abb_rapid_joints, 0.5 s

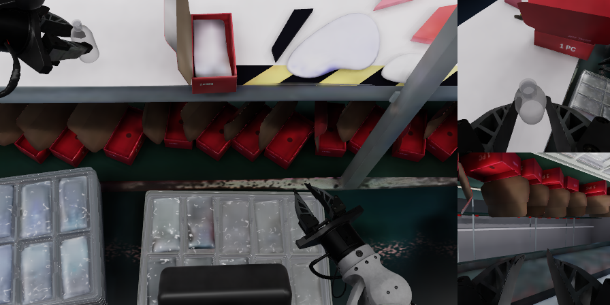R joints -123 -106 120 -122 176 0 -62, 343 -178 205, 87 47 -15, -47 88 1, 31. L joints 112 38 -112 -89 -89 23 -54, 489 213 499, 37 -61 -70, -87 -49 -3, 33. Camera 1 13 1117, 42 -4 -90, -2 -100 4
T_ROB_R: MoveAbsJ [-122.9,-105.9,120.0,-122.4,175.7,0.5,-61.6], vmax, fine, tool0;
T_ROB_R: g_MoveTo 31.3;
T_ROB_L: MoveAbsJ [112.4,37.8,-111.7,-88.7,-88.9,23.1,-54.3], vmax, fine, tool0;
T_ROB_L: g_MoveTo 33.3;

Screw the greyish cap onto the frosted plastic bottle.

T_ROB_R: MoveAbsJ [-122.9,-106.0,120.0,-122.4,175.6,0.5,-61.7], vmax, fine, tool0;
T_ROB_R: g_MoveTo 31.9;
T_ROB_L: MoveAbsJ [117.6,38.8,-112.6,-86.5,-89.0,20.8,-53.3], vmax, fine, tool0;
T_ROB_L: g_MoveTo 0.0;
